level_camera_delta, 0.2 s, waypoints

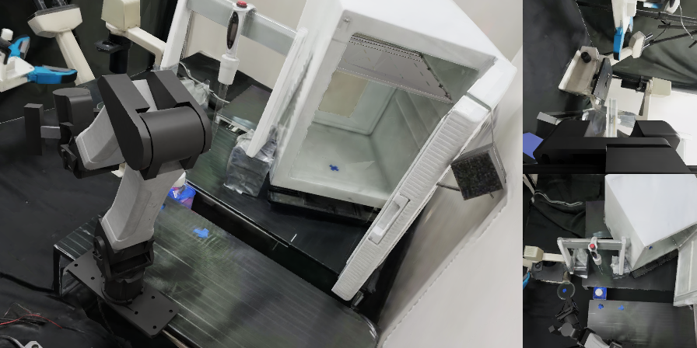R -156 558 802, -9 29 95, -14 -95 28, 18. Camera 685, 17 60 78, 96 -27 0

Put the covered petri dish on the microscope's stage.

R462501547518510513495
